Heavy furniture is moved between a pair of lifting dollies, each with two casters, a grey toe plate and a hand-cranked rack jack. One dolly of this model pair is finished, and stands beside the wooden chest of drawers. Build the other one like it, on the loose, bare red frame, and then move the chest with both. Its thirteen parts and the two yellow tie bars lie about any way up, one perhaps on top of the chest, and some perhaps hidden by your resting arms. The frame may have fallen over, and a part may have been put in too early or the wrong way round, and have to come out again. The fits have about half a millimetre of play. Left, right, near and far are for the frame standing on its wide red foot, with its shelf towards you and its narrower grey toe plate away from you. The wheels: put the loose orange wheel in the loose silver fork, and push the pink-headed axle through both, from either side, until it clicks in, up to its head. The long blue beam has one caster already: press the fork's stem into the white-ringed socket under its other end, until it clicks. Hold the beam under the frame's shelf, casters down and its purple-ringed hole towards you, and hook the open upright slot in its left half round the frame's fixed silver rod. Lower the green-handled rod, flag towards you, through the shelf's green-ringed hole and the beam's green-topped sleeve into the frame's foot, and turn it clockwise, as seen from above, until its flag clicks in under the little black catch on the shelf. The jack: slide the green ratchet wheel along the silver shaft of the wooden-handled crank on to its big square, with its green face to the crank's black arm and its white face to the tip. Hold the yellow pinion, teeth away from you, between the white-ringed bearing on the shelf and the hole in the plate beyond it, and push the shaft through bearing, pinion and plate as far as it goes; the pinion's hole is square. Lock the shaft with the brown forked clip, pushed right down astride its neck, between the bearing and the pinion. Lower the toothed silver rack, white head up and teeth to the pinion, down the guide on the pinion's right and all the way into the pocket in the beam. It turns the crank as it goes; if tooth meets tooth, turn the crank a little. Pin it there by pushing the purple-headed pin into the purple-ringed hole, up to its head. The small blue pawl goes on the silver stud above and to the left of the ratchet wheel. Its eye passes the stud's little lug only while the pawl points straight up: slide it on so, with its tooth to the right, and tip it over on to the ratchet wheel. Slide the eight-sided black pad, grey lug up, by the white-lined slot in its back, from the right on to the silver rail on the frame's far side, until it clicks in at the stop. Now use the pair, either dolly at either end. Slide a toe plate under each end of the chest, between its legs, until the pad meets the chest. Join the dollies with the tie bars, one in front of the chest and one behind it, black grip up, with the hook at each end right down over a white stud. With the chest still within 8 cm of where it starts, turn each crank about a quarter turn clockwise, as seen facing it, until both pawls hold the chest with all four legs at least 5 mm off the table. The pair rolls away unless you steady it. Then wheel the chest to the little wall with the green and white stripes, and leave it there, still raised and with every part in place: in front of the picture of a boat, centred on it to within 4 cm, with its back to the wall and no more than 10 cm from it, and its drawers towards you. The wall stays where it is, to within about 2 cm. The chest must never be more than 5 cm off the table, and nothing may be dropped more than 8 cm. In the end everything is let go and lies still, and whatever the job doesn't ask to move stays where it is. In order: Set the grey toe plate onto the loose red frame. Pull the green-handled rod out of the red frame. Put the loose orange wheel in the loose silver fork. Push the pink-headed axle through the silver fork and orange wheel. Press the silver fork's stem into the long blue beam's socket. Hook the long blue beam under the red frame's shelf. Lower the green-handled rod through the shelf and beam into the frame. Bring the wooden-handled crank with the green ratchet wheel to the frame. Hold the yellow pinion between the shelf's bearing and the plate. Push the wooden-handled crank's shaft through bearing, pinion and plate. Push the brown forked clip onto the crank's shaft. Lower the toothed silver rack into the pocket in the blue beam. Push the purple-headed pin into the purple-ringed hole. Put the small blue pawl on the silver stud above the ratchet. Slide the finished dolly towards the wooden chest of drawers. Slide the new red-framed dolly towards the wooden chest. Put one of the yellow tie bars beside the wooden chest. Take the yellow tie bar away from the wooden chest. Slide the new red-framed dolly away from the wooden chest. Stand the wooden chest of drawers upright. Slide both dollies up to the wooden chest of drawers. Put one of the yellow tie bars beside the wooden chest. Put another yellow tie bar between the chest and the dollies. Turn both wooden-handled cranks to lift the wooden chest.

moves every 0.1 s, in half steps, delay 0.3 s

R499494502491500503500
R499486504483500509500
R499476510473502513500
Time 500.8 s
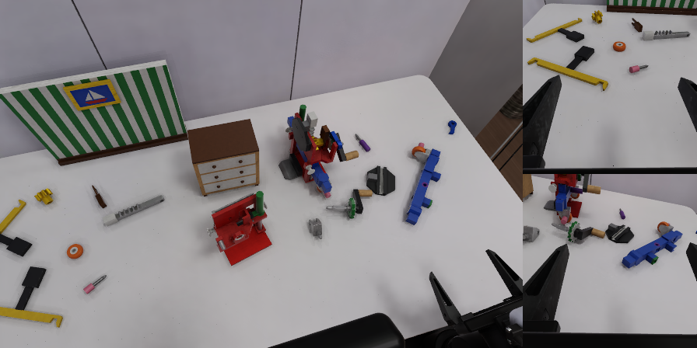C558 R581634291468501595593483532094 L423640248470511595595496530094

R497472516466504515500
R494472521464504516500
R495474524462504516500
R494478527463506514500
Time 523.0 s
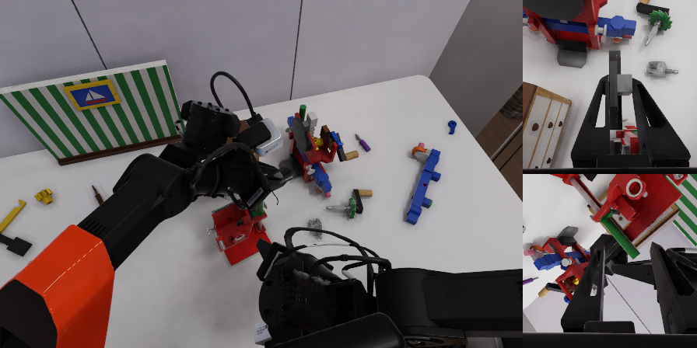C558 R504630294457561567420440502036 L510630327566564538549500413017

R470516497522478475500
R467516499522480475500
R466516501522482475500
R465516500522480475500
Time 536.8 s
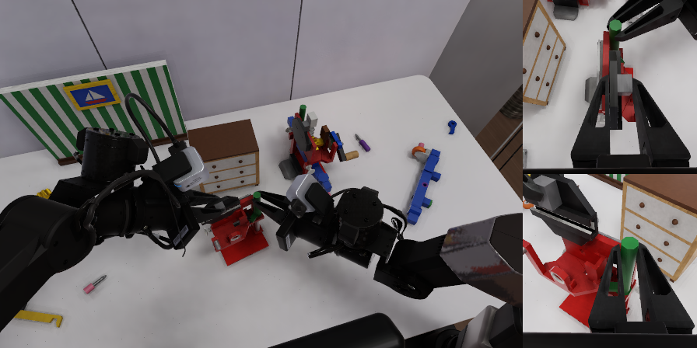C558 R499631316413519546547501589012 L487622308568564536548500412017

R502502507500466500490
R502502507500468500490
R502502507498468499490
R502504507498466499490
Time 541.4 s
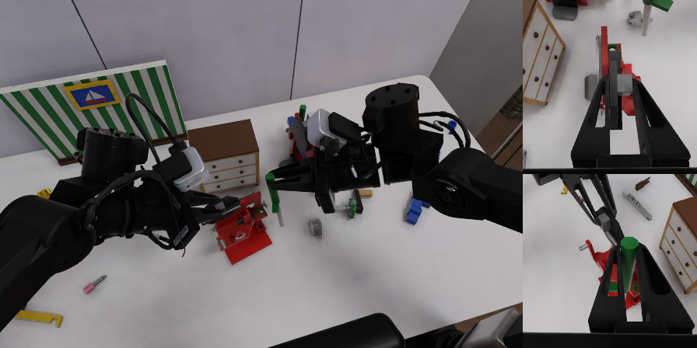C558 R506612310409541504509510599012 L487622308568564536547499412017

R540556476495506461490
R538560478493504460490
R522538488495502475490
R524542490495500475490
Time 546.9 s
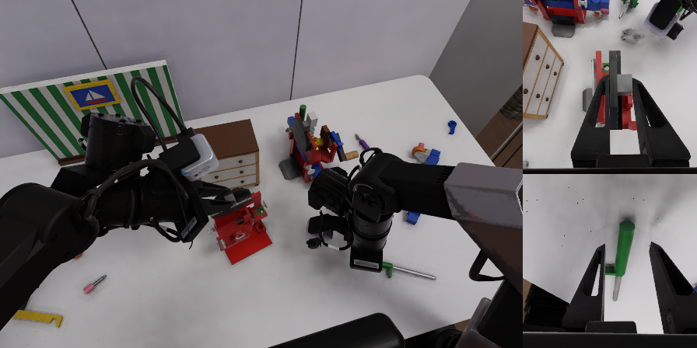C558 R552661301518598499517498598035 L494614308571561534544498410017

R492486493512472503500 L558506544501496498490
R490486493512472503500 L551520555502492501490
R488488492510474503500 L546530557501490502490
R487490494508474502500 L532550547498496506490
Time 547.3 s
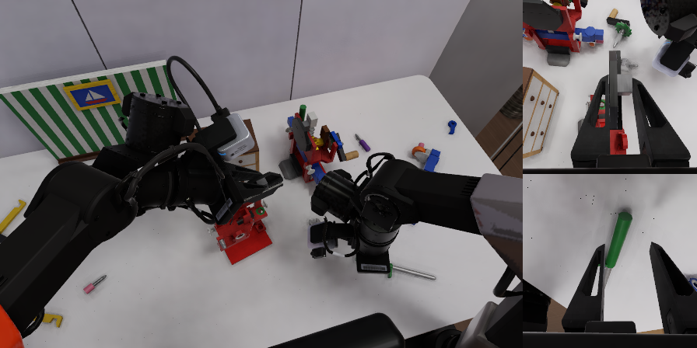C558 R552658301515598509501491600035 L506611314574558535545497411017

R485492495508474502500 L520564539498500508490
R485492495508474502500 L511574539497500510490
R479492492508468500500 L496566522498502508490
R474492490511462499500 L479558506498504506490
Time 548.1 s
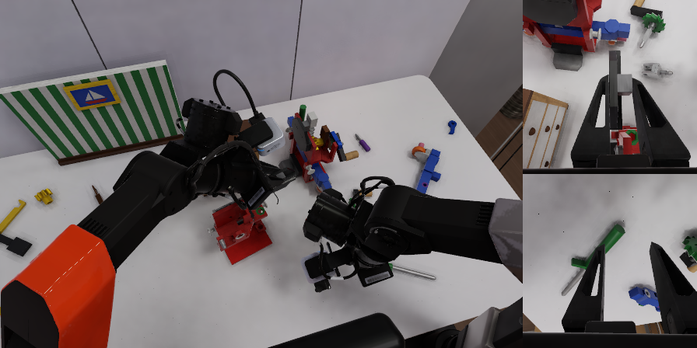C558 R545656300510596525460481590035 L510632326567565535547499412017

R457496489509460497500 L501496498
R458498488508460494500 L501496498
R454498486508460494500 L500494500
R452498486507460496500
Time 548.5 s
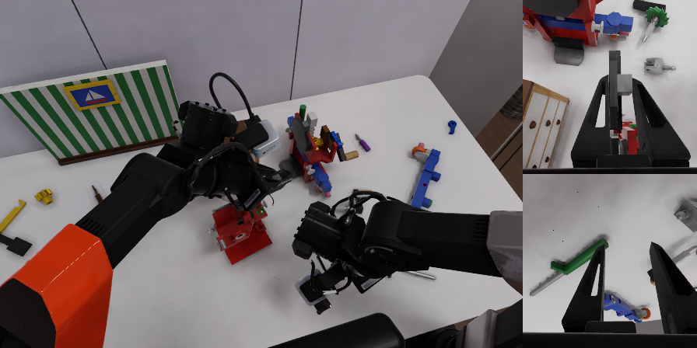C558 R539656298505594532436478574035 L510631326568565536547499412017

R450498485507460496500
R450498485509460497500
R446496484510462495500
R447496482510462495500
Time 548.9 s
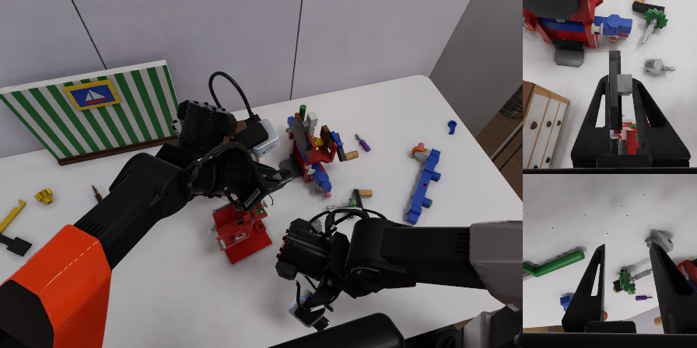C558 R531656296500593538418479552035 L510630326568564536547499412017

R443496481510460495500
R443496481510460495500
R441494480512462495500
R441494480514462496500
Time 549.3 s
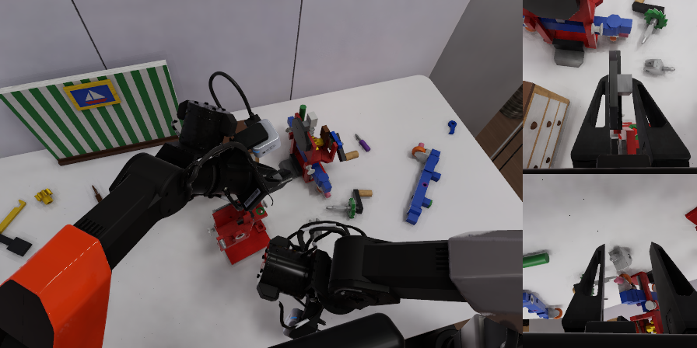C558 R522656294494590543406481527035 L510630326568564536547499412017

R439492480514462496500
R439488482514464496500
R436482485516464496500
R435480487518464495500
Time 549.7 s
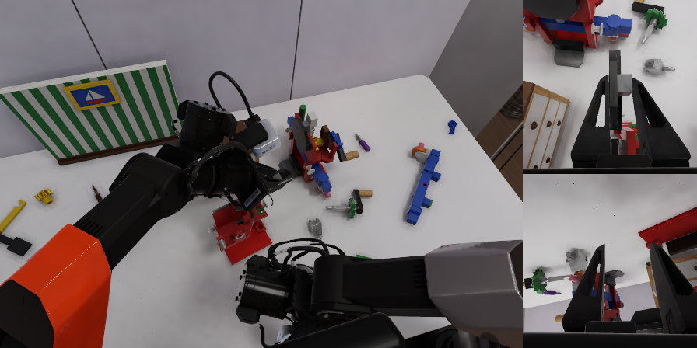C558 R512655292486586549401485499035 L510630326568564536547499412017

R434472491521466498500
R433466495523468499500
R439458503523474500500
R448458507518480503500
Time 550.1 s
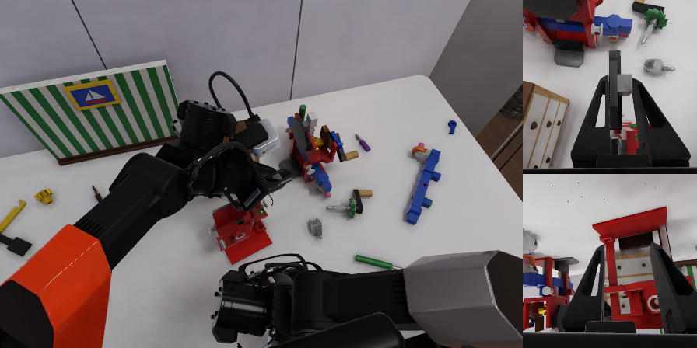C558 R500652290478580555404492473035 L510630326568564536547499412017

R460460509515484505500
R471470506512490503500
R479474506510494503500
R485476508508496502500
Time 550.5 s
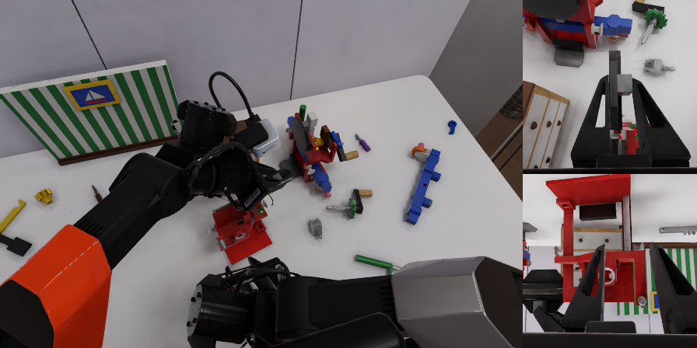C558 R491645292469572562409498458035 L510630326568564536547499412017

R488476507505496504500
R488478505505498504500
R489478507
R491480508503498503500
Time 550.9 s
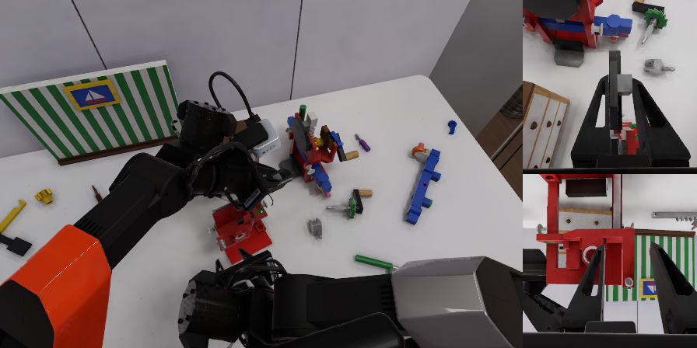C558 R488642294467569565411500455035 L510630326568564536547499412017

R493482508506498502500
R494482507
R495486503
R496490501
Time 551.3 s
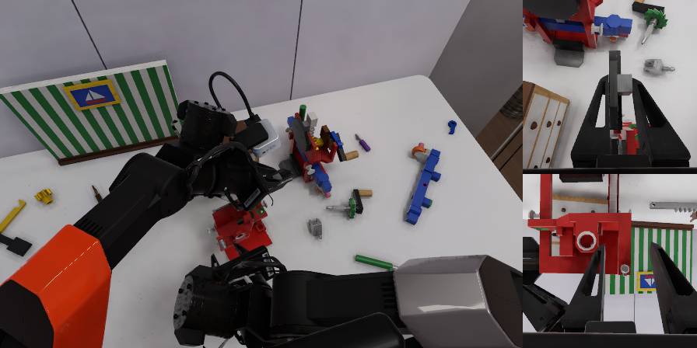C558 R487639296466566567411501454035 L510630326568564536547499412017

R498494499
R498494499
R498494499
R498494499
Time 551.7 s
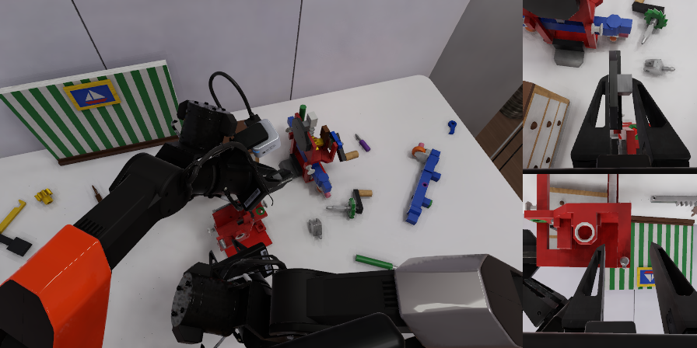C558 R486638296466565568411500454035 L510630326568564536547499412017

R501496498
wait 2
R497506510501496502494 L501498496500498500490
R495514517501492502494 L502496494
R500518521501494502500 L501494496500496500490
R502512513 L501496496
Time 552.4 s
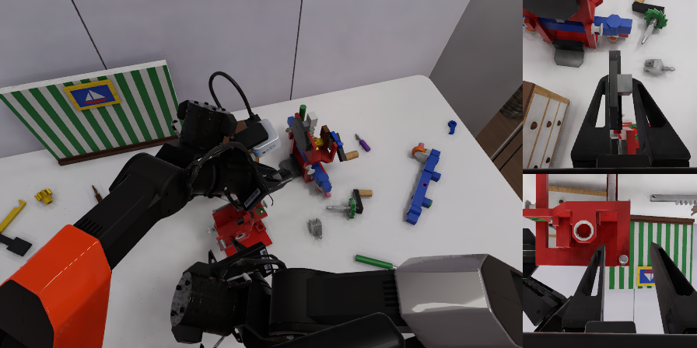C558 R485638296464565568412501453033 L510630326568564536547500412017

R500510508
R496510507 L498500499
R495512509
R495514509 L496500501
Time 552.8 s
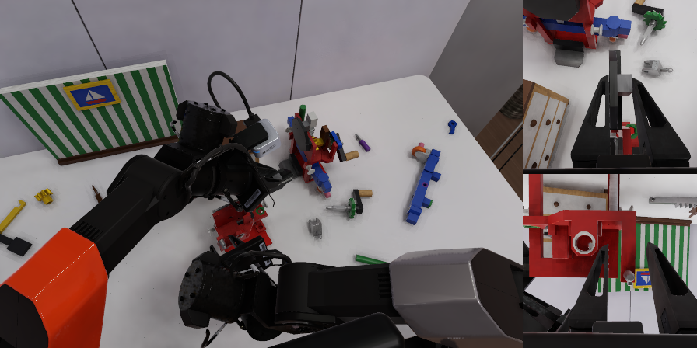C558 R485641299462564567413500451029 L510629325567564537548500412017

R497516510 L496500501
R498512506
R499508502
R500506500499500498471
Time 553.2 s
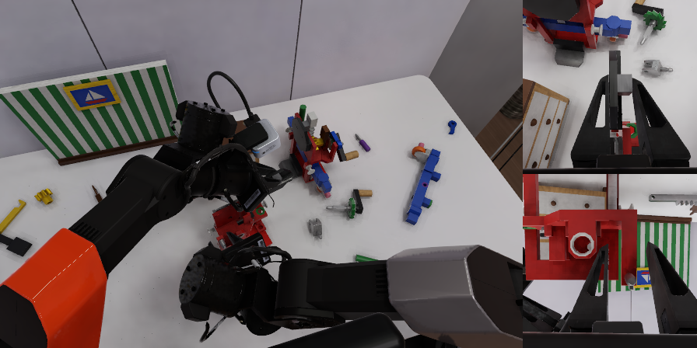C558 R484641301461563567413499451029 L510629325567564537548500412017

R500504500500500500471
R500504500500500500485
R500502500500500500490
R500502500500500500490
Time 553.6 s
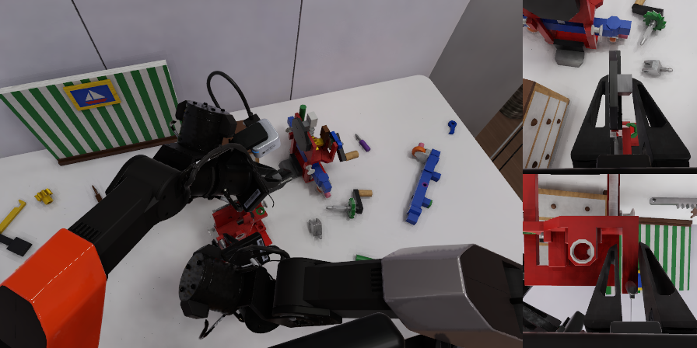C558 R484642301462564567413500451011 L510629325567564537548500412017

R500502500500500500490
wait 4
L498502499
L494504498
L491502495
L488498492
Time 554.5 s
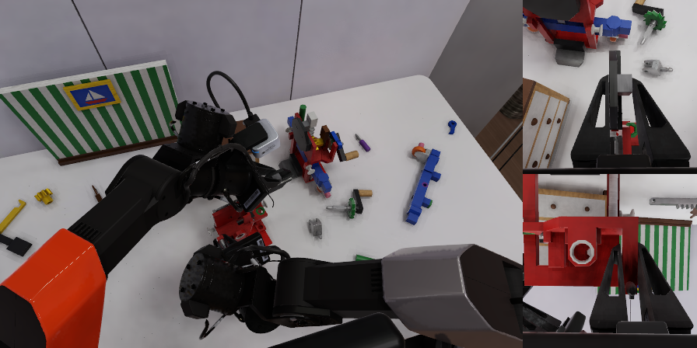C558 R484642301461563567413500450011 L510629325567564537548500412017

L492496493
L490496493
L486496492
L484496491
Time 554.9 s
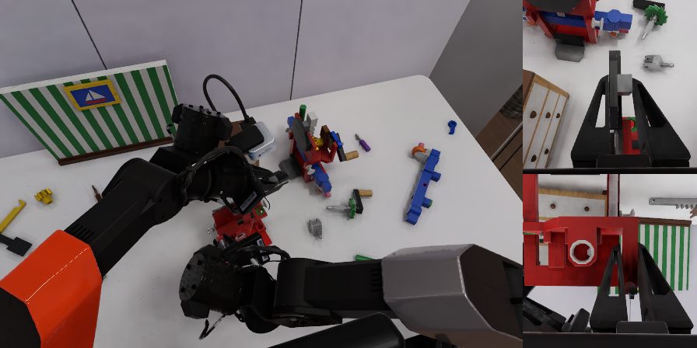C558 R484642301461563567413500450011 L508630325567564537549500413017

R503500503 L500500500
R505500506 L500500500
R505500506
R505500506 L499504498
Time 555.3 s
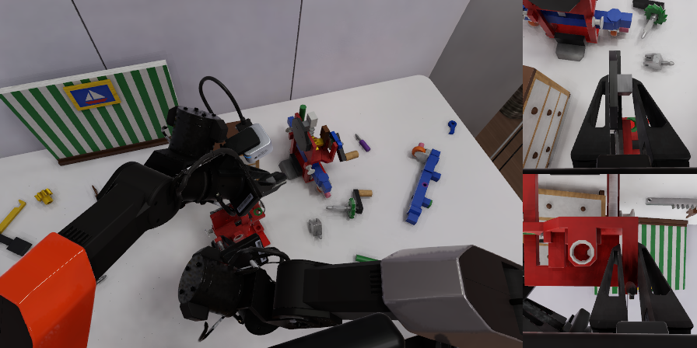C558 R483642301460563566414500449011 L507630324568563537548500412017

R505500506
R505500506 L506504502
R505502506 L512504503
R503500505 L513502506
R503502503 L514498508
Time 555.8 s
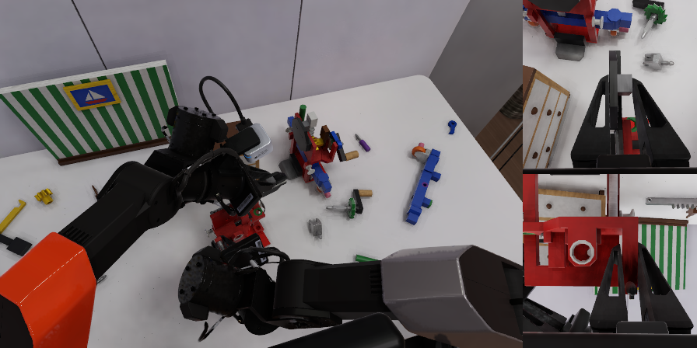C558 R483642301460563566414499449011 L507630324568564537548500412017

L513498506
L504498501
L496496499502502499490
L494496498
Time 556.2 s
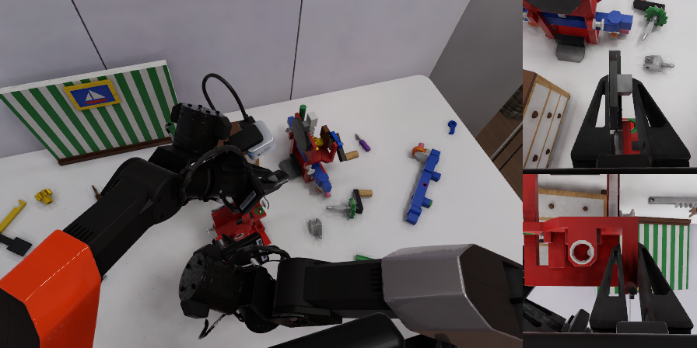C558 R483642301461563567413499450011 L509629325567564537549500413017

L494498498
L497496497
L501496498
L500494500
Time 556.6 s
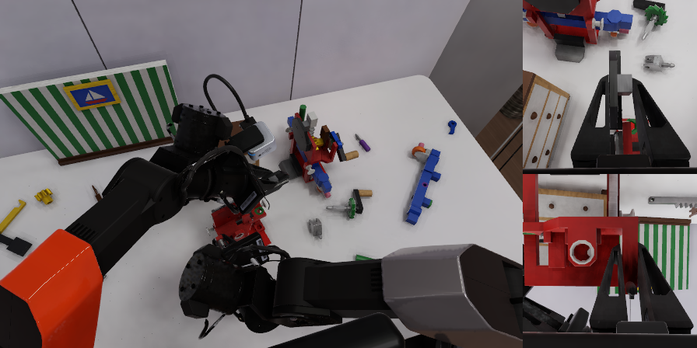C558 R483642301461563567413499450011 L508630325567564537548500412017

L500494500
L502494501
L502494501
L500496500
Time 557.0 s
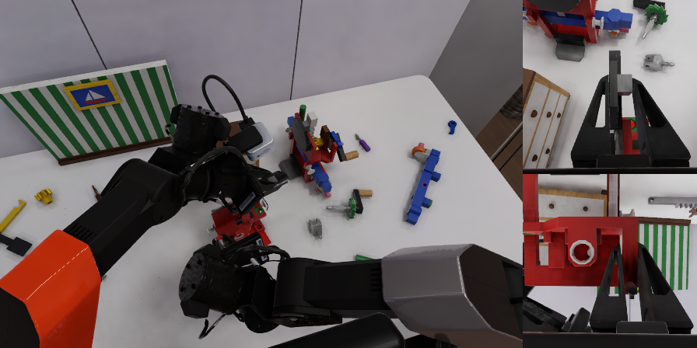C558 R483642301461563567413499450011 L508630325567564537548500412017

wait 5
L498502499
L495502496
L490502493
L486502492
L485500494
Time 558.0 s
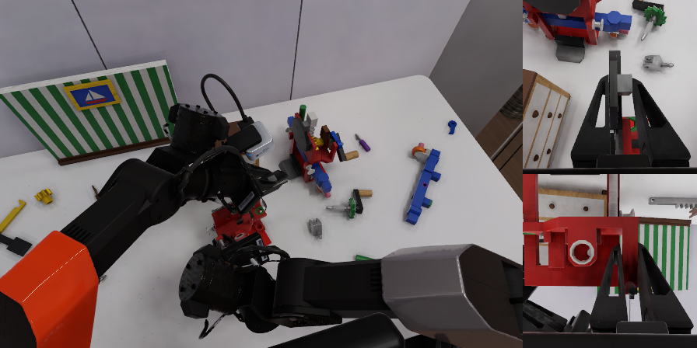C558 R483642301461563567413500450011 L508629324568564537548500412017

L488500492
L488500492
L488500492
L488500492
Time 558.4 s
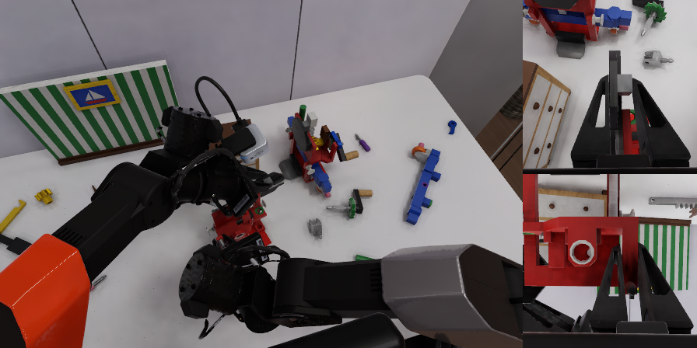C558 R483642301461563567413500450011 L505629323568563537548500412017

L486500492
L486500492
L500500500500500500490
R503500503 L500500500
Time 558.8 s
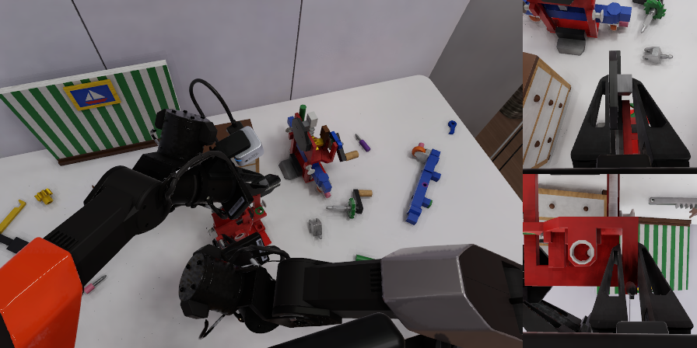C558 R483642301461563567413500450011 L504629322568563538548500412017

R503500505
R503500505
R503498505 L500500500499496502490
R503498503 L499498498499494504490
R503498503 L492498498
R503500505 L487500496
R503500505 L487500494
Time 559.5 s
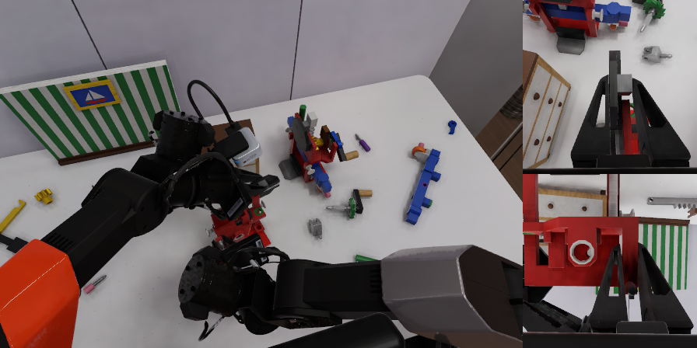C558 R483642301461563567414500450011 L504629322567563538549501413017

R501500502 L486500492
L486500492
L488500492
L488500492
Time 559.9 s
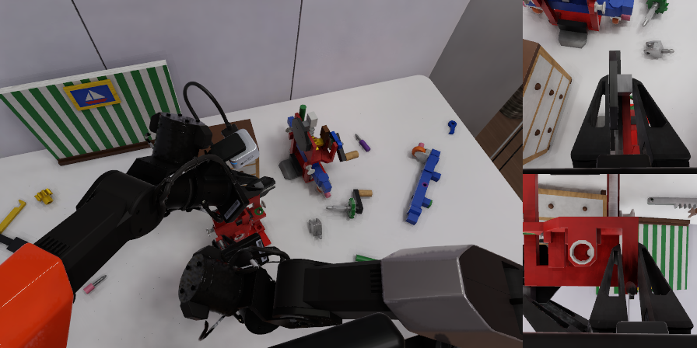C558 R483642301461563567414499450011 L501629321566564539550501413017

L488500492
L490500493
L490500493
L488500492
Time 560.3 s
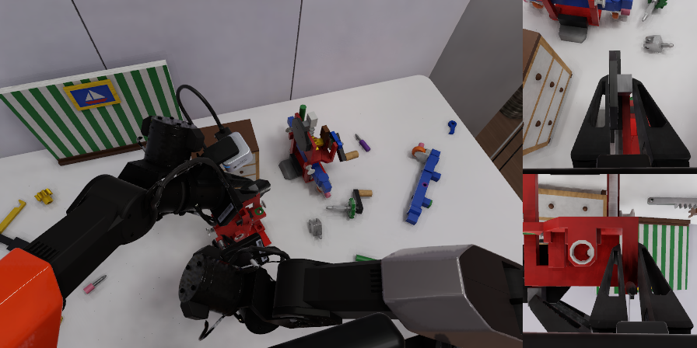C558 R483642301461563567414499450011 L499629320566564539550501413017

L488500492
L488500492
L488500492
L490500493
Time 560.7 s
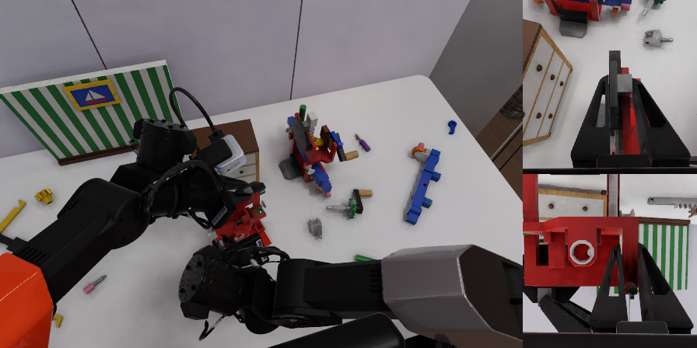C558 R483642301461563567414499450011 L497629318566564539550501413017

L488500492
L488500492
L488500492
L490500493
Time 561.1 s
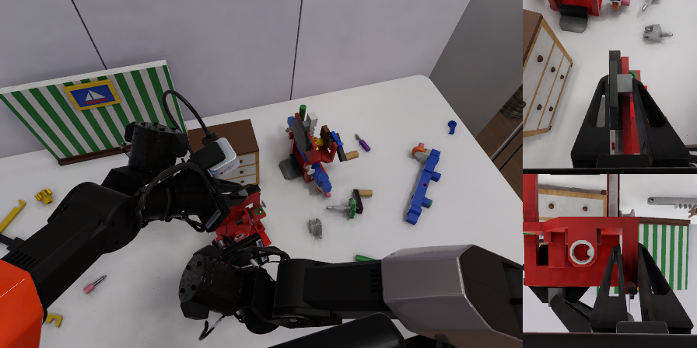C558 R483642301461563567414499450011 L495629317566564539550501413017

L488500492
L490500493
L488500492
L488500492
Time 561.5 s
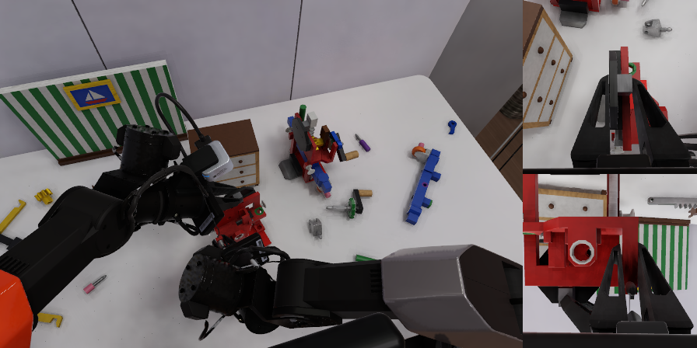C558 R483642301461563567413499450011 L493629316566564539550501413017

L488500492
L493498496
L493498496
L493498496
